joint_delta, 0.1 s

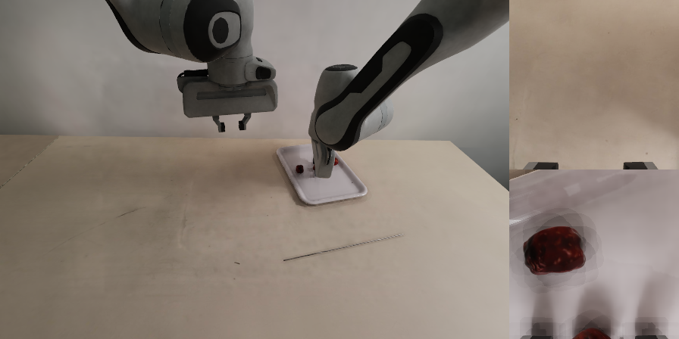R joints -14 46 20 -116 -37 156 -3, 560 -206 19, 1 -1 -100, 99 -13 1, 43. L joints -14 19 -15 -124 8 141 -1, 498 37 187, -1 1 -100, 22 -98 -1, 34. Camera 12 0 463, 77 -3 -64, -2 -100 2

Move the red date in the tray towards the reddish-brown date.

R477464526482517473471499 L500500500500500500500499
